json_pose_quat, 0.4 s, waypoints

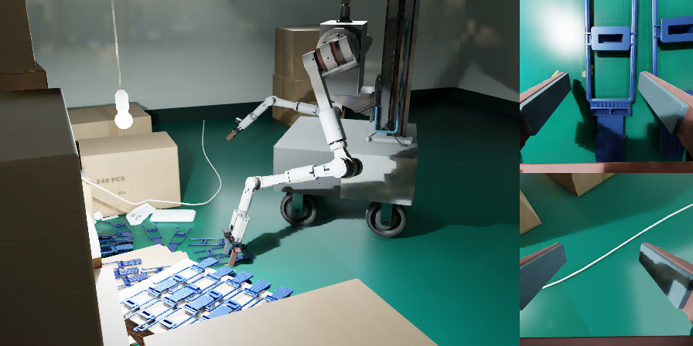R 703 -388 211, 72 2 -69, -1 -100 -4, 78. L 382 564 13, 25 18 -95, 56 -83 -1, 75. Base. Head 58 49. Camera -193 2133 975, 26 -90 -34, -96 -27 0
{"right": {"position": [0.703, -0.388, 0.211], "rotation": [0.016, -0.920, 0.011, -0.392], "gripper": 0.078}, "left": {"position": [0.382, 0.564, 0.013], "rotation": [0.050, -0.945, -0.288, -0.147], "gripper": 0.075}, "base": [0.000, 0.000, 0.000], "head": [1.018, 0.860]}

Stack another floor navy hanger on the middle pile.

{"right": {"position": [0.703, -0.388, 0.212], "rotation": [0.016, -0.919, 0.011, -0.393]}, "left": {"position": [0.383, 0.560, 0.012], "rotation": [0.044, -0.945, -0.289, -0.144], "gripper": 0.043}, "base": [0.000, 0.000, 0.001], "head": [1.017, 0.860]}
